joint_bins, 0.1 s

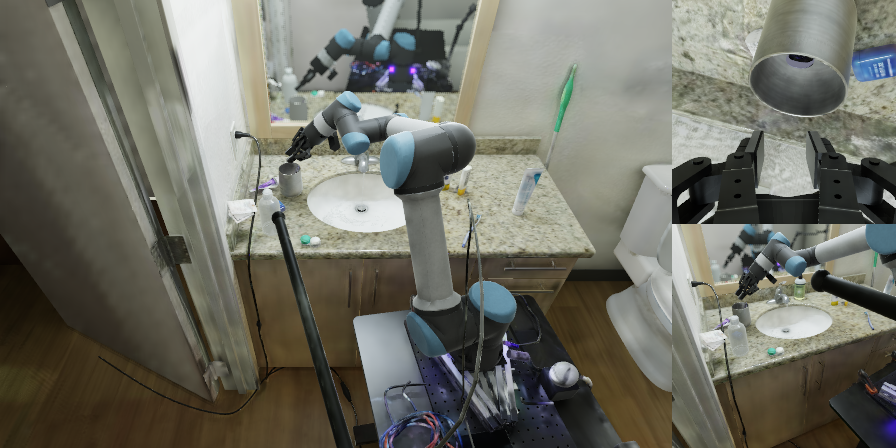R joints -168 -57 80 -134 -50 105, 679 442 169, 14 68 -72, -98 -1 -20, 29. Camera -574 487 1015, 72 -12 -69, -16 -99 1

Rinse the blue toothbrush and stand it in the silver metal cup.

128 128 128 128 128 128 88
